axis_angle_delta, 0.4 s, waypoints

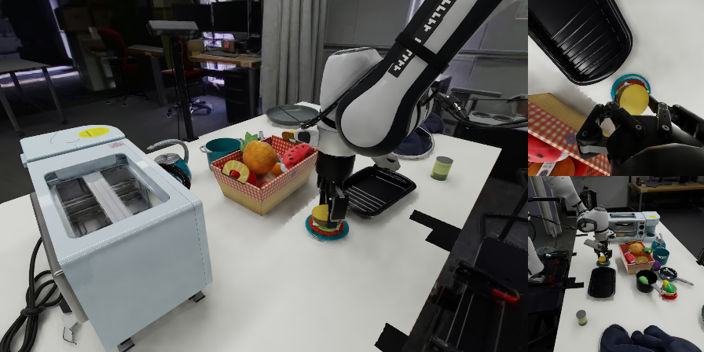R 475 -10 37, 0 0 -100, -72 70 0, 69. Camera 246 448 435, 59 -63 -51, -74 -68 -1

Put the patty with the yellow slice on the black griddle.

position: -0.1 -1.4 3.0; rotation: -0.24 0.81 -0.53 0.1; gripper: 2.8
